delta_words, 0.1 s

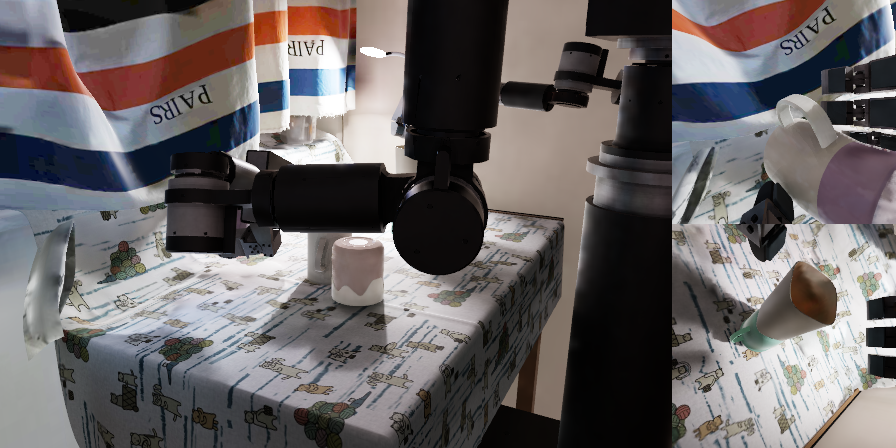R 190 165 1282, -28 95 -16, 8 -14 -99, 114, tips -110 -42 144, -160 -172 131, -135 -194 130, -108 -212 123. L -198 249 928, -96 12 25, 20 -32 93, 53, tips -108 56 138, -131 139 132, -90 139 134, -65 156 127. Camera 377, 0 26 96, 100 0 0

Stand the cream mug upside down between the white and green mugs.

R right 1 down 3 tipaway 0t500500500m500500500r500500500 L right 13 up 35 away 23 tipaway 5 ccw 3 close 2t500500500i500500500m500500500
